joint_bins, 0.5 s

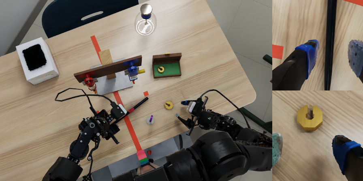R joints -23 48 -29 65 18 17 35, 175 -212 35, 66 52 -54, 62 -78 1, 46. L joints -24 -33 60 90 -29 -26 53, 225 54 55, 9 -33 -94, -97 -26 0, 29. Camera 76 21 1105, 21 -9 -97, -39 -92 0

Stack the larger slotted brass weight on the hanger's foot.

152 109 120 111 120 131 120 129 128 128 128 128 128 128 128 84
